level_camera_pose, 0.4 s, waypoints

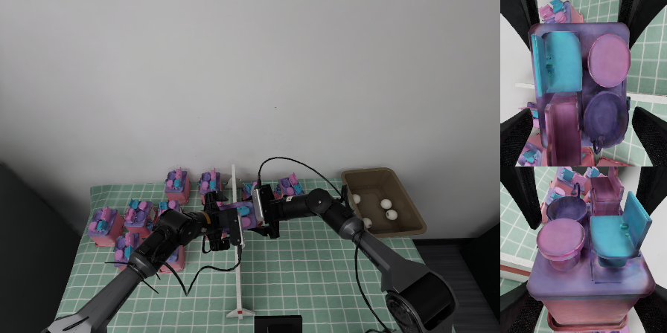R -5 655 388, -78 58 22, -17 -54 82, 75. L -71 648 368, 36 77 52, 15 51 -85, 99. Camera 919, 0 75 66, 100 1 0
R499664347422558522483446582075 L482662342536577552515551415099

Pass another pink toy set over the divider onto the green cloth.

R515663352428561534500451587060 L477652334534579552518549414100
